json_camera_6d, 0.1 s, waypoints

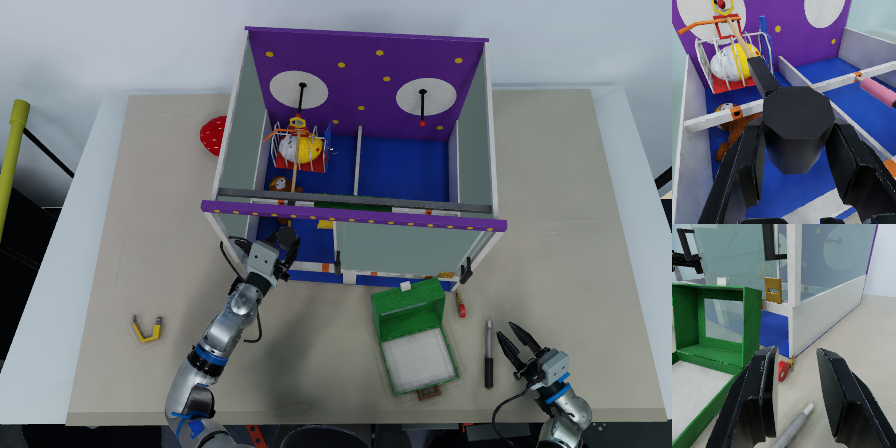R 329 208 929, -55 -76 34, 83 -51 21, 29. L -96 27 963, 44 -73 52, 89 43 -15, 38. Camera 1044, -1 -39 -92
{"right": {"position": [0.329, 0.208, 0.929], "rotation": [-0.017, -0.399, -0.917, 0.834, -0.511, 0.207], "gripper": 0.029}, "left": {"position": [-0.096, 0.027, 0.963], "rotation": [0.110, -0.531, -0.840, 0.891, 0.427, -0.153], "gripper": 0.038}}

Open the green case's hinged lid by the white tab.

{"right": {"position": [0.329, 0.208, 0.929], "rotation": [-0.021, -0.403, -0.915, 0.839, -0.505, 0.203], "gripper": 0.030}, "left": {"position": [-0.093, 0.025, 0.967], "rotation": [0.112, -0.541, -0.833, 0.888, 0.431, -0.160], "gripper": 0.000}}
